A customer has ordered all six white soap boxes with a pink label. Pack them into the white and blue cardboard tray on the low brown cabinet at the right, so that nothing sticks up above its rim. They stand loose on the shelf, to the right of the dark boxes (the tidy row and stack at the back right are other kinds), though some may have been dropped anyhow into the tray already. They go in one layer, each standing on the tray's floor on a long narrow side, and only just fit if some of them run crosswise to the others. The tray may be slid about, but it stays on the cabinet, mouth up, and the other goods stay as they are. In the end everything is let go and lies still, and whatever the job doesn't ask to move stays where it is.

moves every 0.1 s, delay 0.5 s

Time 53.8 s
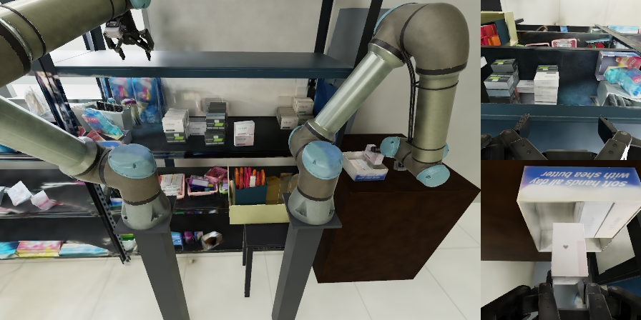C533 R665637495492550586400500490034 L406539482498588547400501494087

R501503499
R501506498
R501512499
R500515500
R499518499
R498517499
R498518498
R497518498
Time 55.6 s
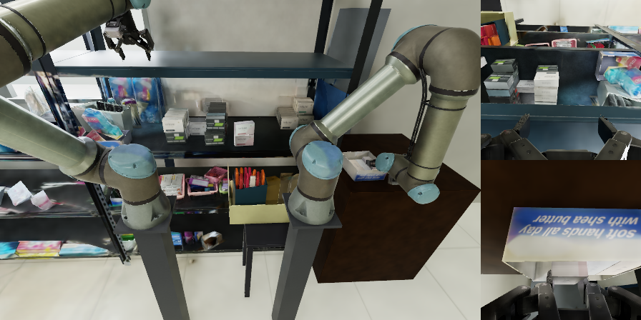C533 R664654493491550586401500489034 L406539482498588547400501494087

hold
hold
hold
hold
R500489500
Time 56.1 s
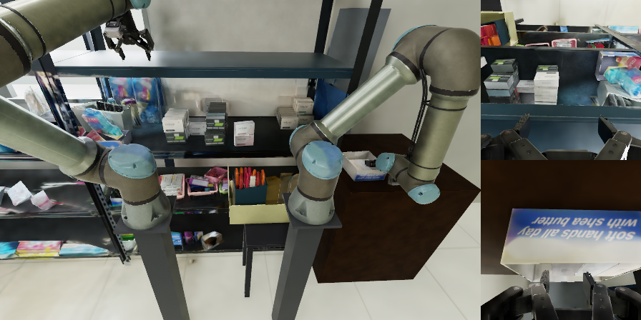C533 R664654493490550586401499489047 L406539482498588547400501494087

R499477500
R490469498496503500500
R482471497493505501500
R466471494486510502507
R457470492482512502507
R443467489477517504514
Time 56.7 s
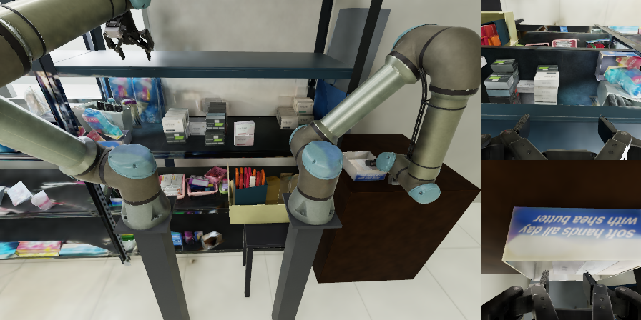C533 R664652493490550586401500489047 L406539482498588547400501494087

R438466488476519506508
R433467490476523508514
R433469492477524509507
R441476501483526508514
R449481508488526505507
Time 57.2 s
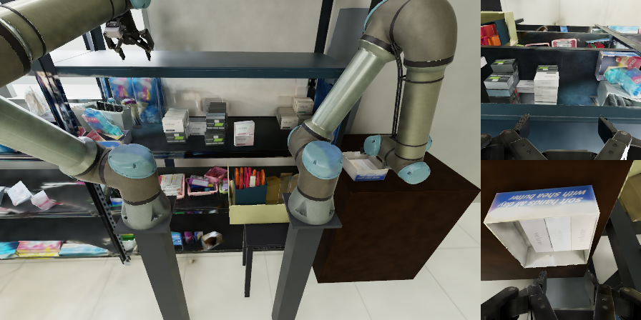C533 R654639491498562579400497499053 L406539482498588547400501494087

R457491520495529501507
R459493527499531497500
R461500534506534492500
R460505535509534488500
R462509538511534484500
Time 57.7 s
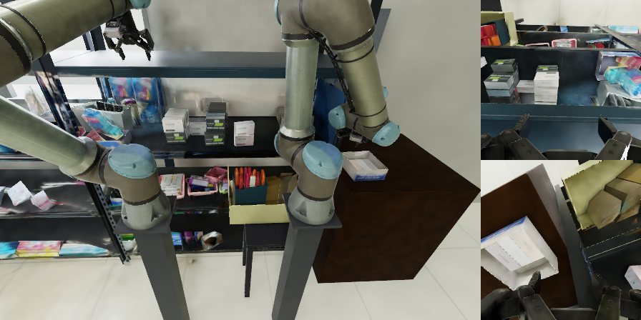C533 R626624487512586549407492536068 L406539482498588547400501494087

R465509539510532483500
R470505538507529485500
R474502535504527488500
R477497533500526493500
R477495533498526495500
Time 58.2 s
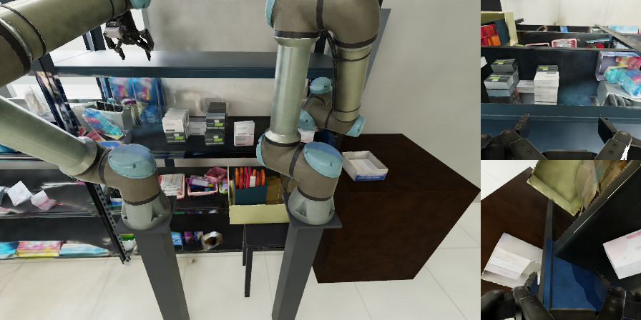C533 R605623501544582538440495580075 L406539482498588547400501494087

R482493527498521497500
R487495520498515498500
R494499509499507499500
R497500504500503500500
hold
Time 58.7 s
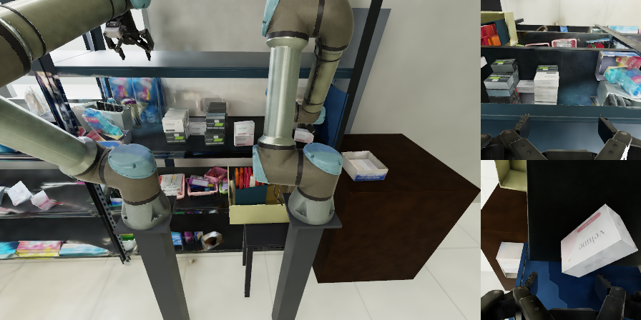C533 R592624518571568516480497598075 L406539482498588547400501494087

hold
hold
hold
R504508497
R508516495
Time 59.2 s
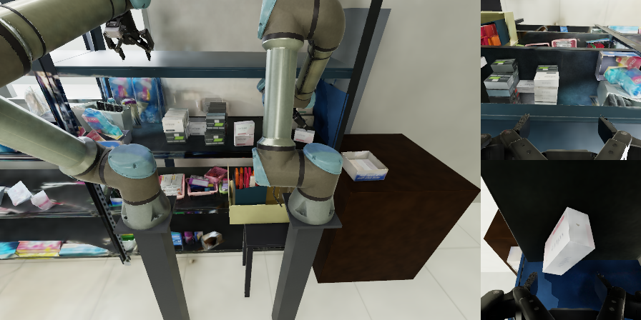C533 R588622524574567502498499600075 L406539482498588547400501494087

R510520495
R509518496
R506511498499500500460
R503506498499500500460
R500501500499500500460
R500500500500500500460
R500499500500500500460
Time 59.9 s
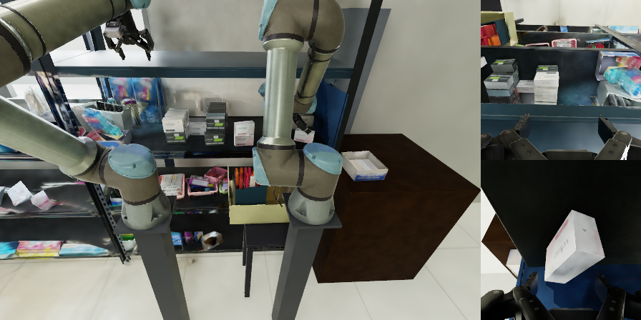C533 R590626523574567502498499600075 L406539482498588547400501494087

R500499500500500500465
R500499500499500500466
R500499500500500500466
R500499501500500500466
hold
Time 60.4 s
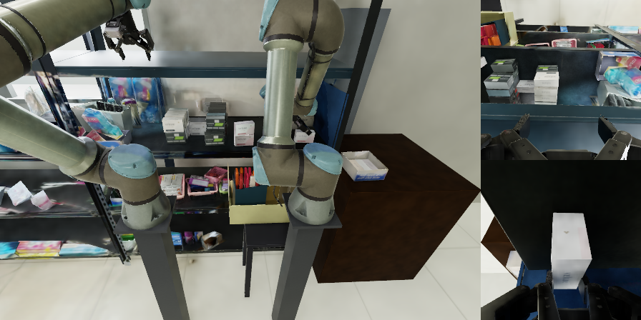C533 R591629522574567502498499600034 L406539482498588547400501494087

hold
hold
hold
R500494500
R501489499
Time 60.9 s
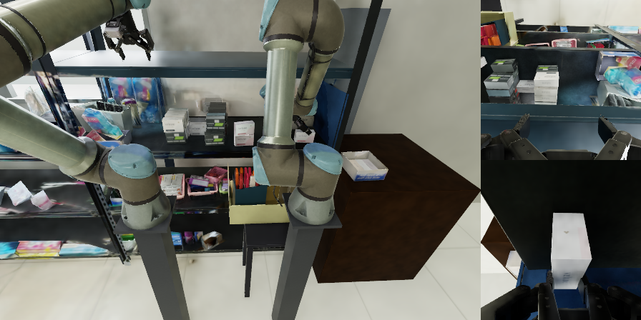C533 R591628522574567502498499600034 L406539482498588547400501494087

R501487496500499500490
R502490493500498500490
R505494482499495499490
R509496473499492499490
R514498456498487501490
R518498446497485503490
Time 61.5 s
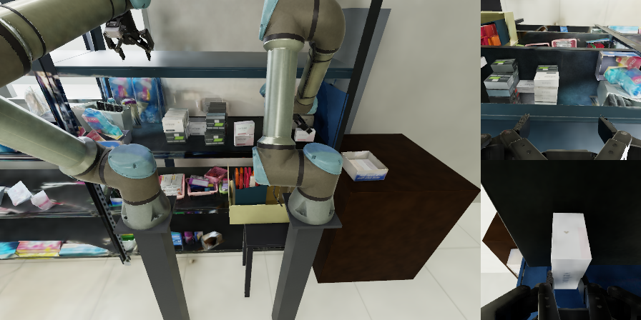C533 R591626522574567502498500600034 L406539482498588547400501494087

R523496438494483507490
R527494438491483509490
R535490447489482512490
R541490456487482513490
R551492472489479511490
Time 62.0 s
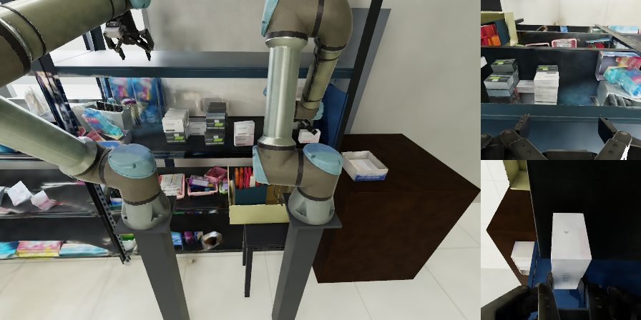C533 R595623511574567510486501599034 L406539482498588547400501494087

R555496482491477509490
R563502496497471504490
R566506503501467501490
R570513512507462499490
R569518517510461499490
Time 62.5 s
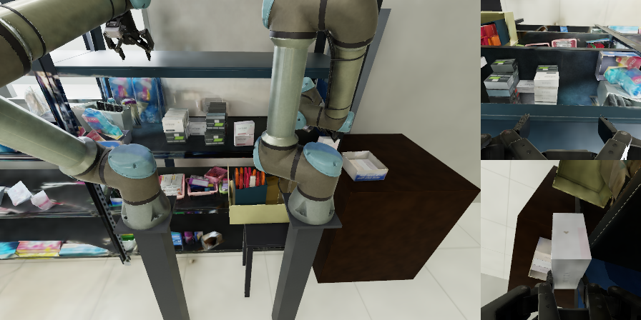C533 R611620487557580517458511590034 L406539482498588547400501494087

R569520522514460499490
R566522523515460500490
R559522521514463501490
R553522519512466502490
R539522514509474502490
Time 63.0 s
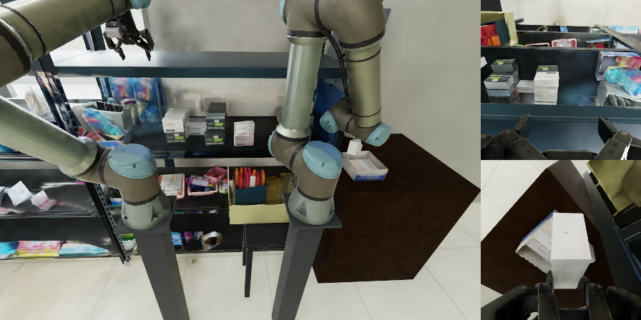C533 R640622487539582541419509558034 L406539482498588547400501494087

R531522511507480502490
R516522506504489502490
R509521503502494501490
R501514501
R501506501
